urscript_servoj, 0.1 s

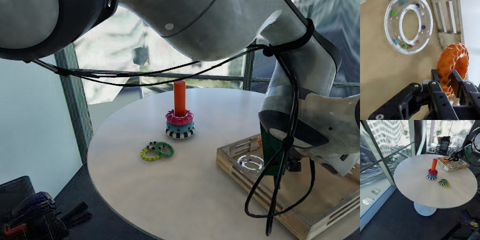R joints -35 55 15 -79 50 132 -22, 757 -178 73, 46 58 -67, 42 53 74, 23. Camera 203 -438 458, 55 69 -48, 78 -63 0
servoj([-0.6081, 0.9664, 0.2645, -1.3742, 0.8690, 2.3017, -0.3884])
rq_move(188)

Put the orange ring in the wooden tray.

servoj([-0.6067, 1.0236, 0.2691, -1.3090, 0.8738, 2.3013, -0.3814])
rq_move(254)
